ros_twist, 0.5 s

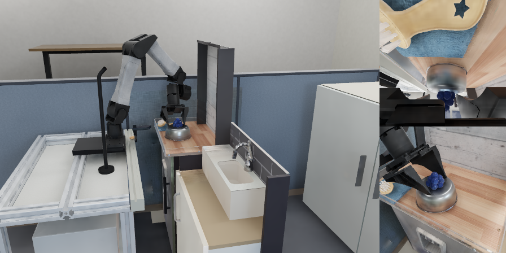R 263 16 66, -4 -56 -83, 100 -1 -5, 68. Camera 60 -1279 486, 19 93 -32, 98 -20 0

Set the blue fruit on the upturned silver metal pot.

twist: {linear: {x: 0.000, y: 0.017, z: 0.080}, angular: {x: 0.23, y: -0.10, z: -0.24}}
gripper: {position: 0.073}
